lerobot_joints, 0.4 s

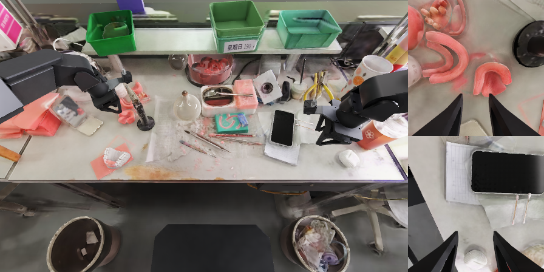R joints -73 61 104 -97 -59 29 49, 477 -293 96, 5 14 -99, 96 -26 1, 44. L joints 60 -43 -78 53 56 -45 -52, 622 338 46, 8 -13 -99, -86 -51 0, 32. Torso joints 36. Base. Camera 218 25 538, 51 2 -86, 1 -100 -2
{"right_j1.pos": -73.3, "right_j2.pos": 60.7, "right_j3.pos": 104.3, "right_j4.pos": -97.3, "right_j5.pos": -59.4, "right_j6.pos": 29.5, "right_j7.pos": 49.2, "right_grip.pos": 44, "left_j1.pos": 60.2, "left_j2.pos": -42.7, "left_j3.pos": -78.2, "left_j4.pos": 52.9, "left_j5.pos": 56.2, "left_j6.pos": -45.3, "left_j7.pos": -52.2, "left_grip.pos": 32, "t1.pos": 35.9, "forward.pos": 0.0, "left.pos": 0.0, "turn_left.pos": 0.0}

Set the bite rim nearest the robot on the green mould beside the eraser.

{"right_j1.pos": -73.3, "right_j2.pos": 60.7, "right_j3.pos": 104.3, "right_j4.pos": -97.3, "right_j5.pos": -59.4, "right_j6.pos": 29.5, "right_j7.pos": 49.2, "right_grip.pos": 45, "left_j1.pos": 60.1, "left_j2.pos": -42.5, "left_j3.pos": -78.4, "left_j4.pos": 52.6, "left_j5.pos": 56.1, "left_j6.pos": -45.4, "left_j7.pos": -52.2, "left_grip.pos": 32, "t1.pos": 35.9, "forward.pos": 0.0, "left.pos": 0.0, "turn_left.pos": 0.0}
